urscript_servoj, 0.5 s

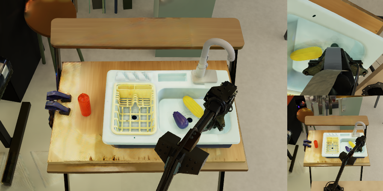R joints -33 31 -22 7 84 31, 352 -206 31, -5 12 -99, -92 -40 0, 20. Camera -174 8 939, 56 -2 -83, 1 -100 2
servoj([-0.5716, 0.5398, -0.3780, 0.1170, 1.4703, 0.5452])
rq_move(155)

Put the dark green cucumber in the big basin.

servoj([-0.5725, 0.5589, -0.3572, 0.1256, 1.4390, 0.5375])
rq_move(58)
